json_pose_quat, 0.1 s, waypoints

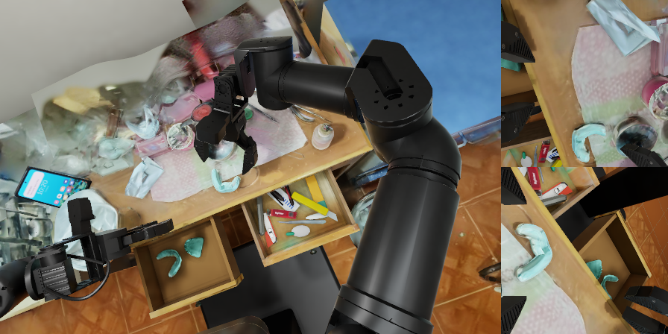R 358 -108 56, -49 42 -77, 65 76 0, 106. L 279 93 79, 9 -43 -90, -23 -89 40, 52. Camera 178 -237 769, 22 9 -97, -36 -92 -16
{"right": {"position": [0.358, -0.108, 0.056], "rotation": [0.321, -0.324, -0.882, -0.118], "gripper": 0.106}, "left": {"position": [0.279, 0.093, 0.079], "rotation": [0.213, 0.969, -0.105, 0.071], "gripper": 0.052}}

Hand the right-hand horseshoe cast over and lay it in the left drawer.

{"right": {"position": [0.358, -0.108, 0.055], "rotation": [0.320, -0.323, -0.883, -0.117], "gripper": 0.107}, "left": {"rotation": [0.206, 0.970, -0.109, 0.071]}}
